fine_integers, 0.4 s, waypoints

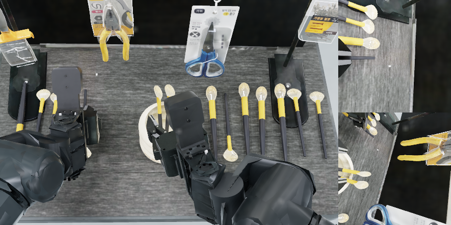R 519 29 152, 79 34 -52, 40 -92 1, 36. L 584 200 40, 69 6 -72, 9 -100 0, 7. Camera 153 29 875, 47 -1 -88, 3 -100 3
51867,2867,15150,-25266,-5397,-14299,3564,58390,19980,4038,-28778,-1344,-11690,666

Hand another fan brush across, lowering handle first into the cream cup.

46192,4399,16318,-23132,-9444,-19145,3650,54495,17602,9575,-30909,96,-11249,0
